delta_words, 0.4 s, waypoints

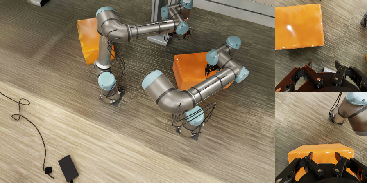R 508 1043 783, 0 100 6, -100 0 -5, 88. L 294 1019 1098, -1 100 7, -100 0 -4, 87. Camera 1298, 0 85 53, 100 0 0

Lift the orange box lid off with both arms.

R left 6 down 51 near 4 tipnear 3 ccw 4 L right 150 down 53 near 13 tipnear 4 ccw 5 tipright 1
